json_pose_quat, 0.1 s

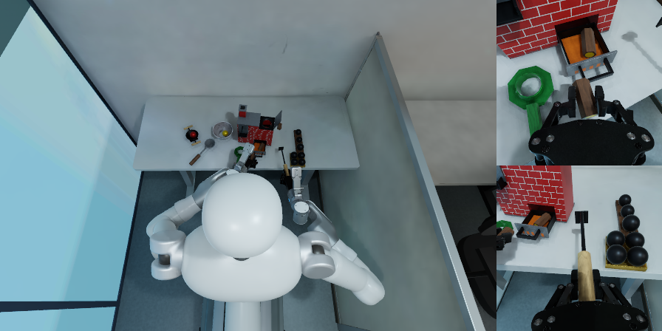R 421 -209 89, 92 11 -38, 12 -99 0, 18. L 517 -40 57, 75 -36 -55, -43 -90 1, 22. Camera -129 -11 1228, 46 -1 -89, 0 -100 1
{"right": {"position": [0.421, -0.209, 0.089], "rotation": [0.032, -0.830, -0.050, -0.555], "gripper": 0.018}, "left": {"position": [0.517, -0.040, 0.057], "rotation": [0.108, 0.860, -0.191, 0.460], "gripper": 0.022}}

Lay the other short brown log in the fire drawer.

{"right": {"gripper": 0.000}, "left": {"position": [0.559, -0.057, 0.074], "rotation": [0.120, 0.850, -0.224, 0.463], "gripper": 0.008}}
